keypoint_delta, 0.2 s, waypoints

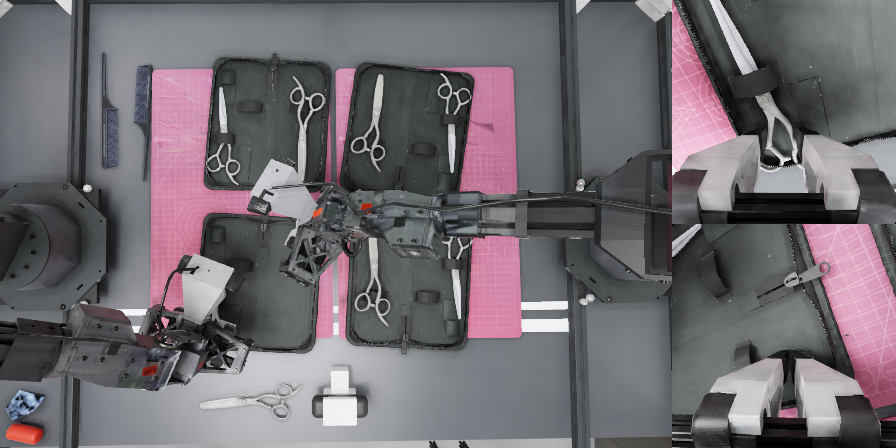R -65 681 4, -44 88 -14, 40 34 85, 0. L -198 679 -135, 1 100 -3, 94 -2 -35, 23. Camera 700, 0 100 5, 100 0 0

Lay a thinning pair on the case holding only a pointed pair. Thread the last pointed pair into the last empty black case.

R501509500504503500503503500 L495504519474501511517499495
